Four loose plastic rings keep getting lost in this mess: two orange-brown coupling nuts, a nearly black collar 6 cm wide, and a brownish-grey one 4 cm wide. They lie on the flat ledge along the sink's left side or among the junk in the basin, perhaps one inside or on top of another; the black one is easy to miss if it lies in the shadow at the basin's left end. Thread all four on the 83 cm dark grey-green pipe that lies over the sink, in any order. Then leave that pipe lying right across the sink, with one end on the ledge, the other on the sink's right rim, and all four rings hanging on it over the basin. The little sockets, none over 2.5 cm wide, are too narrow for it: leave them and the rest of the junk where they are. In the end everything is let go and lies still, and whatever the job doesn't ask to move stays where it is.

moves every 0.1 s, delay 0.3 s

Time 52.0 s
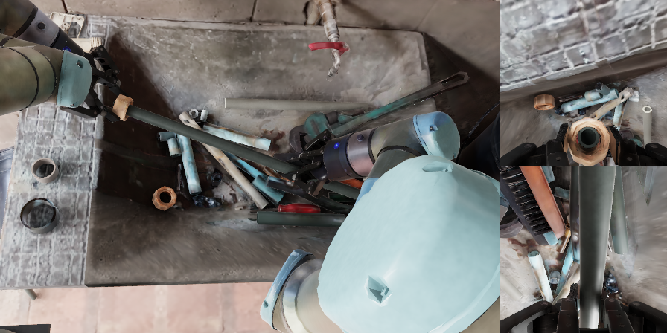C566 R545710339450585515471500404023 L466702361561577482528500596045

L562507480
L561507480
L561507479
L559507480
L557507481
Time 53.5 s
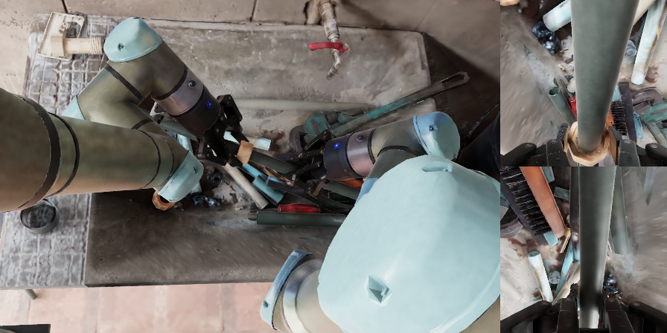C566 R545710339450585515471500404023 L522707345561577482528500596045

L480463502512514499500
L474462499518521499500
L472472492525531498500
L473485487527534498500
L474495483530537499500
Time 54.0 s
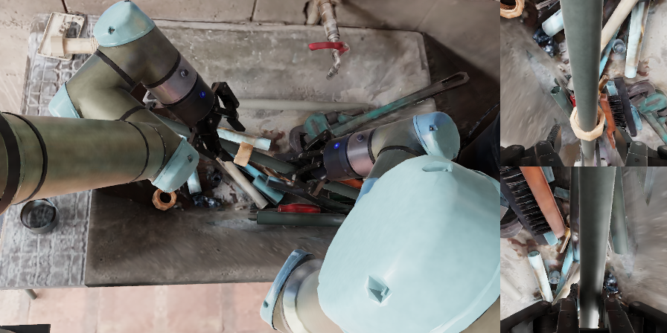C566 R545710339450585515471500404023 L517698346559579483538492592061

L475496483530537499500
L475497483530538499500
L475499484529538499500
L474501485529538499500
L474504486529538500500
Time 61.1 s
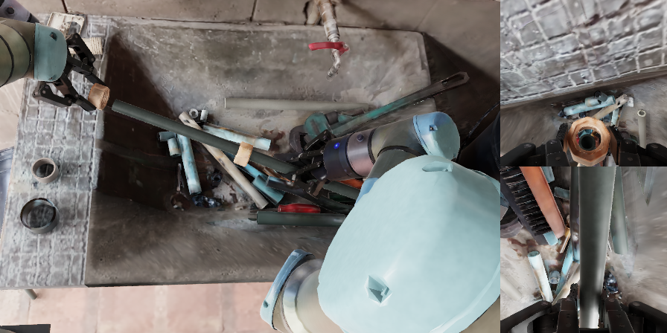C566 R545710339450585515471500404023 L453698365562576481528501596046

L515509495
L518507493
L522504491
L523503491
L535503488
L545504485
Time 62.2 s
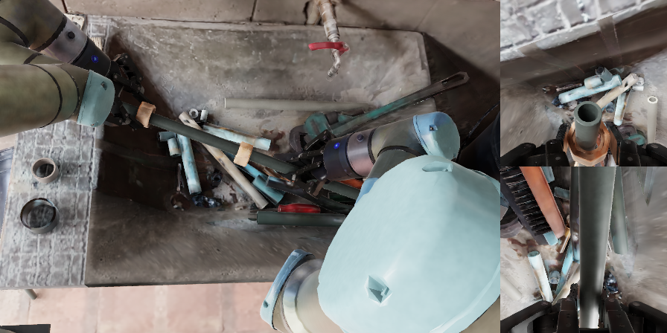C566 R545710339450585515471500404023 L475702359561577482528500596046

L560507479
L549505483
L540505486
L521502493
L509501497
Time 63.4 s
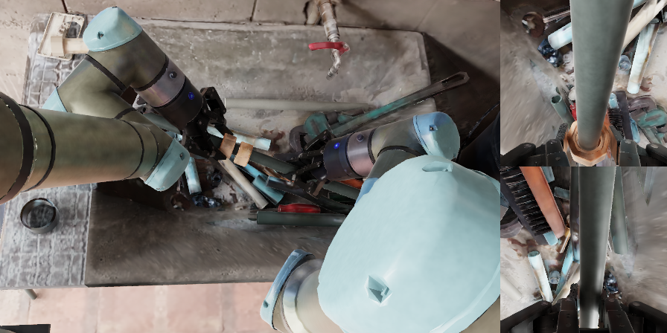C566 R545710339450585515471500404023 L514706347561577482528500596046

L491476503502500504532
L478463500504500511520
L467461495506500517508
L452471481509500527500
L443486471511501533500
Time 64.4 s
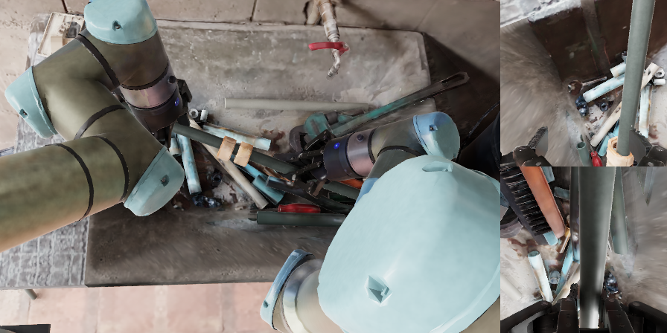C566 R545710339450585515471500404023 L492692339521598494528500596086

L437512464511500534500
L438515464511500533500
L439517465511500533500
L449514471509501527500
L458511477507500522500
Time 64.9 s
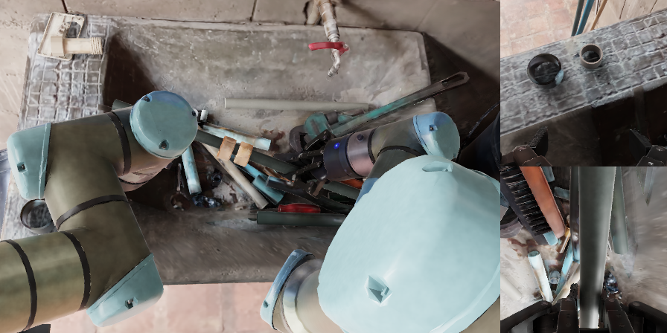C566 R545710339450585515471500404023 L460695319460591512528500596086

L477506487504500512500
L489503494502500506500
hold
hold
hold
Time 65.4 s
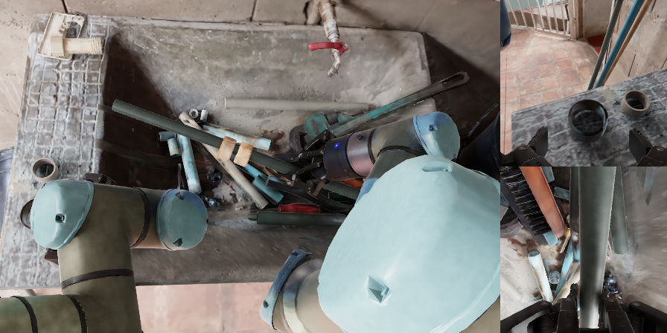C566 R545710339450585515471500404023 L442700308432571520528500596086

L491508504
L484516507
L477524510
L476525509
L479521508
L484516505
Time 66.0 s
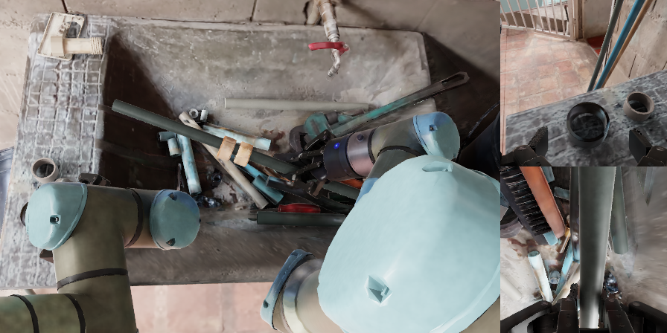C566 R545710339450585515471500404023 L439704309432570520529500596086

L492508503
L496503501
hold
hold
hold
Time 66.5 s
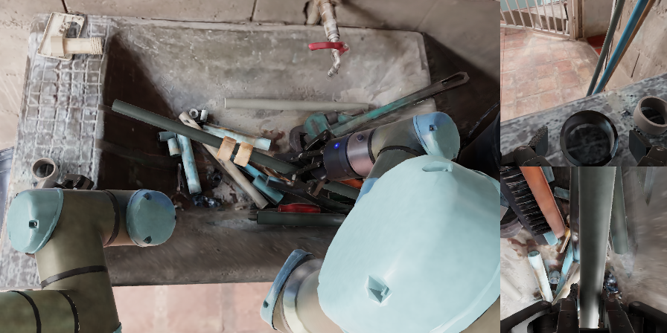C566 R545710339450585515471500404023 L431711311432570520529500596086

hold
L501500500500500499460
L501500500500500499460
L500500500500500500460
L499500500500500500460
L499500500500500500460
L500500500500500500460
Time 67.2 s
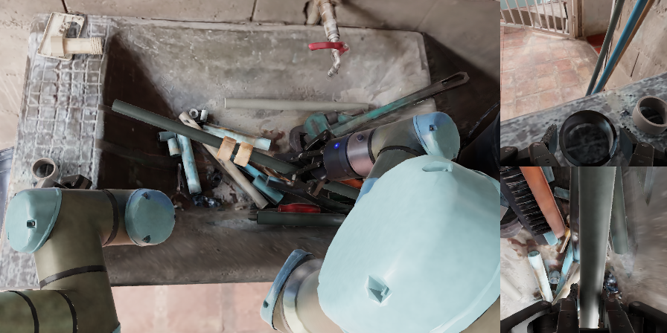C566 R545710339450585515471500404023 L432711311432571520529500596064

L500490501499500497460
L500480503498500494490
L505470512495500484490
L507468521493500478490
L512474534491500470490
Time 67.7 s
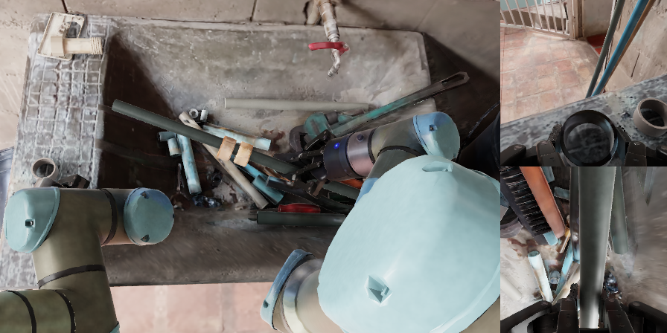C566 R545710339450585515471500404023 L431709312433572520529500596059

L514482541490500467490
L516489546489500465490
L516489547488500465490
L518491549488500465490
L519492550489500465490
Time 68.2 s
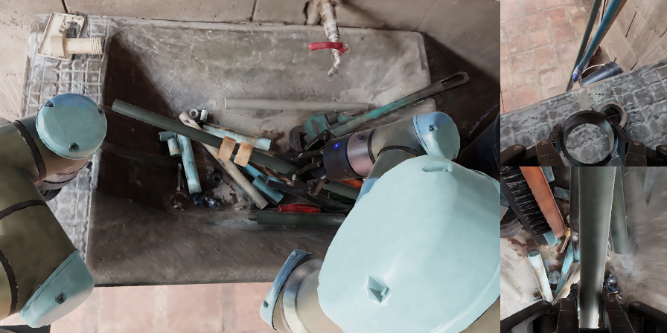C566 R545710339450585515471500404023 L435698324468594510529500596059

L522497553489500465490
L523499555489500466490
L525502557489500466490
L525502556489499467490
L523506538491500474490
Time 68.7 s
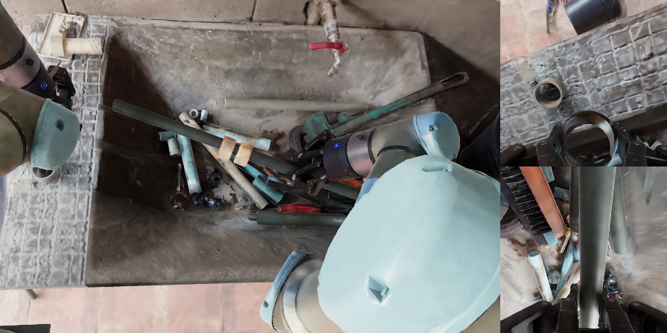C566 R545710339450585515471500404023 L443695347523597493528500596059

L520509520493500481490
L511507504497500491490
L504502503499500496490
hold
hold
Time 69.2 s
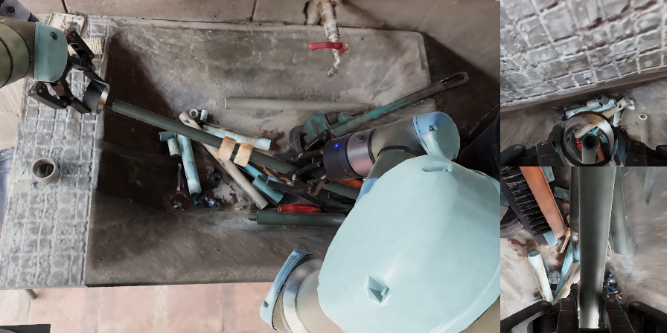C566 R545710339450585515471500404023 L453698364560578482528501596059

hold
hold
L504503500
L508508498
L514509496
L516508493
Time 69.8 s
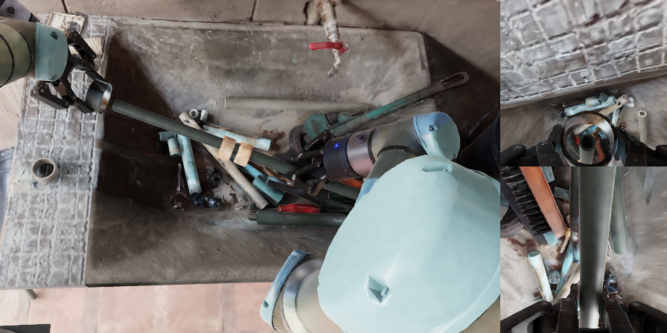C566 R545710339450585515471500404023 L453698365562577481528501596059

L520505493
L521505492
L527504490
L532504488
L545505484
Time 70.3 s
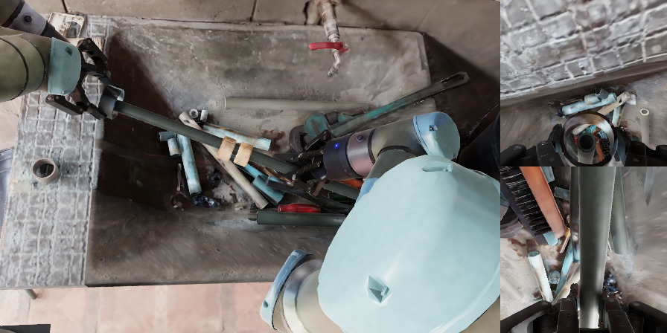C566 R545710339450585515471500404023 L460700364562577482528500596059

L553505482
L560506479
L560507479
L557509479
L554511480
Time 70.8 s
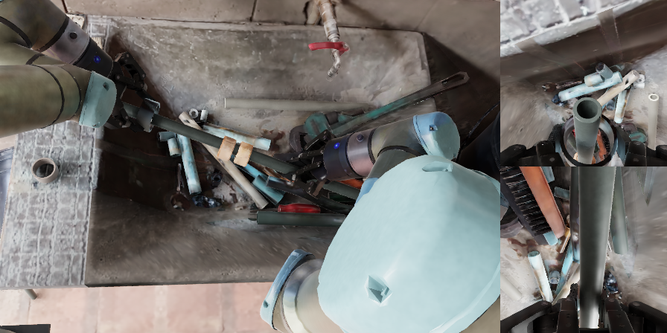C566 R545710339450585515471500404023 L476702359562577482528500596059

L544511484
L536510487
L518507492
L507504496
L499502499
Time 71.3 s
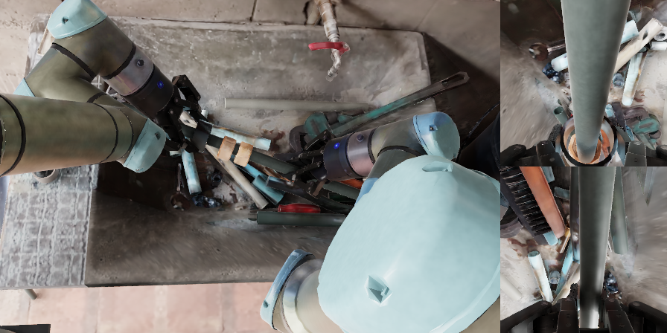C566 R545710339450585515471500404023 L503706351562577482528500596059

hold
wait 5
L500500499500499500516
L500500499500499500516
L496489501501500502516
L491478504502500504511
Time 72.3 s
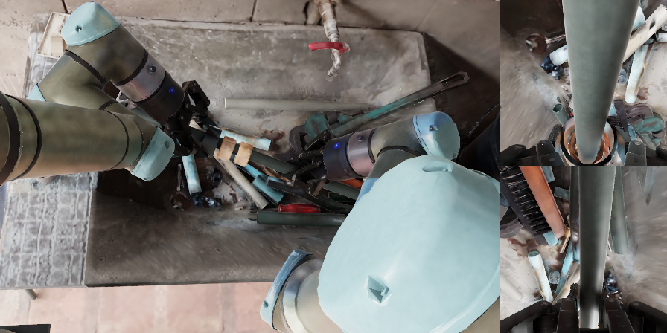C566 R545710339450585515471500404023 L506707350562577481528501596059

L480464504504500510500
L471459502506500515500
L459468494509500525500
L451483488511500531500
L445495484512500535500
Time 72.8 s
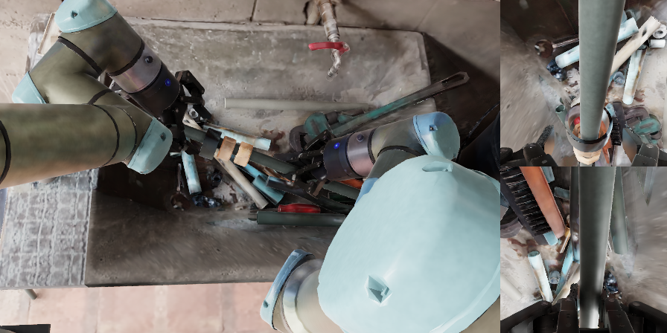C566 R545710339450585515471500404023 L501699350555582483528501596075

L444497483512500536500
L444499483512500536500
L444502482512500536500
L443506482512500535500
L442509482513500535500
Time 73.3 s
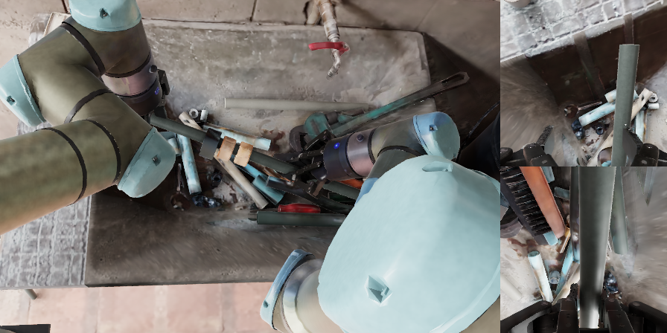C566 R545710339450585515471500404023 L478693343507600497528500596075

L442512482513500535500
L443513482512500534500
L453512485510500528500
L462510488508500523500
L480505494504500512500
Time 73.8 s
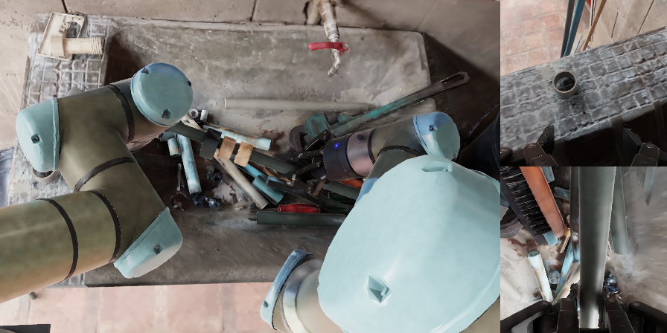C566 R545710339450585515471500404023 L452697334452587514529500596075

L492502497502500505500
hold
hold
hold
hold
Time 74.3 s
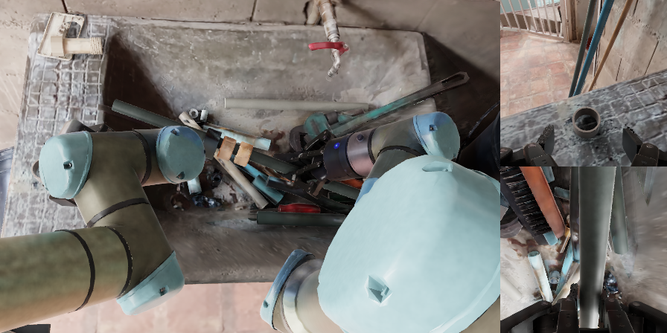C566 R545710339450585515471500404023 L440700330432570520529500596075

L492509503500500499491
L484517506500500500491
L476525508500500500491
L476526508
L480522506
L484516505
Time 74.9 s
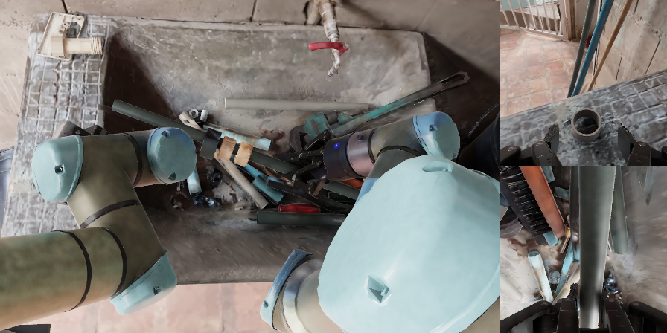C566 R545710339450585515471500404023 L437703331432571521529499596066

L492508502
L496504501
hold
hold
hold
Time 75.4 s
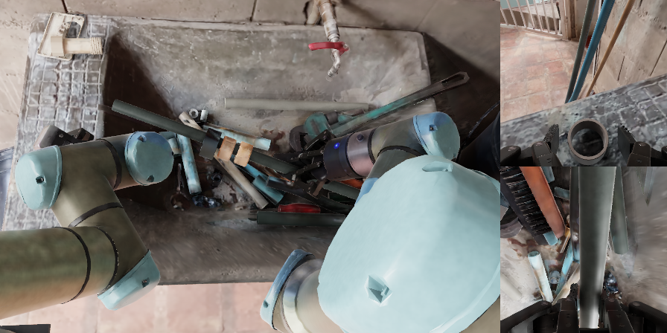C566 R545710339450585515471500404023 L430711333432571521529499596066

hold
L500500500500500500460
L500500500500500500460
L500500500500500500460
L500500500500500500460
L500500500500500500460
L500500500500500500460
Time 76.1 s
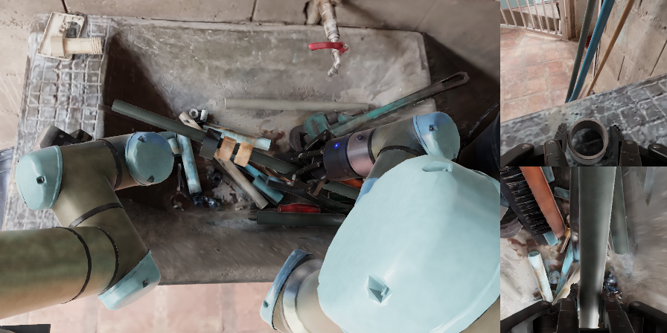C566 R545710339450585515471500404023 L430711333432571521529499596046

L500490502498500496460
L500480503497500493490
L504471510494500483490
L508471515493500477490
L513478522490500469490
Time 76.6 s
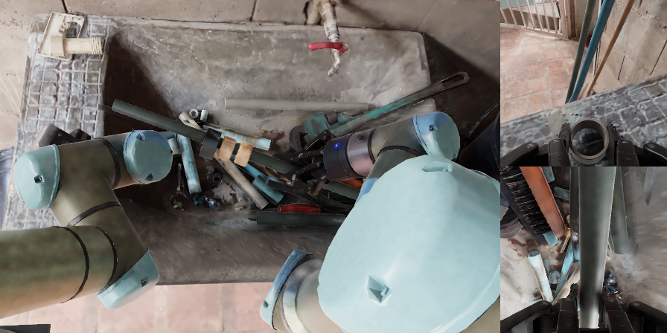C566 R545710339450585515471500404023 L430709334434572520529500596042

L516485524489500467490
L518490526489500465490
L518490527489500466490
L519492528489500466490
L521493529488500466490
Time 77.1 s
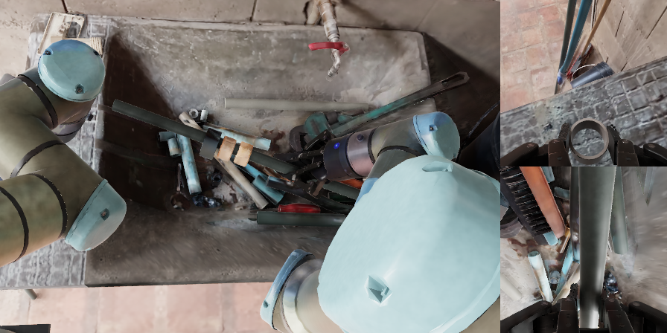C566 R545710339450585515471500404023 L434700341470595509529500596042

L523495531489500466490
L525496533489500466490
L526497534489500467490
L526498533489500468490
L523503521492500475490
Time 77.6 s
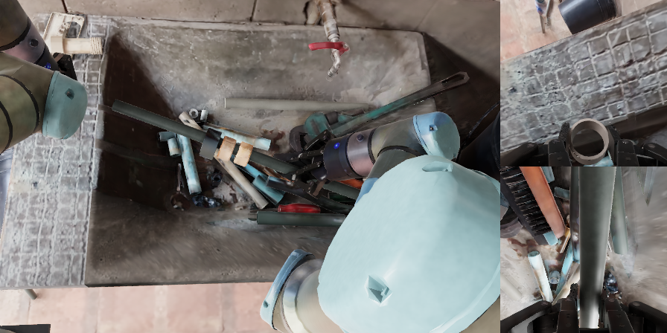C566 R545710339450585515471500404023 L443696355524597493528500596042

L520507510494500481490
L512506501497500490490
L504503501498500496490
hold
hold
